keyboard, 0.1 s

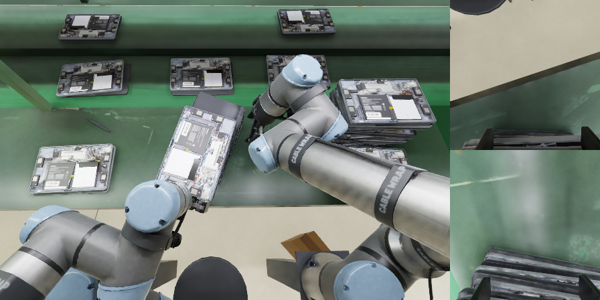R 87 670 378, -29 96 7, -13 4 -99, 88. L -109 647 143, -1 97 25, -96 -8 28, 88. Camera 771, 1 91 41, 100 -1 0

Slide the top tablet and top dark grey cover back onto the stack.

R> d2 w5 q2 L> a1 s2
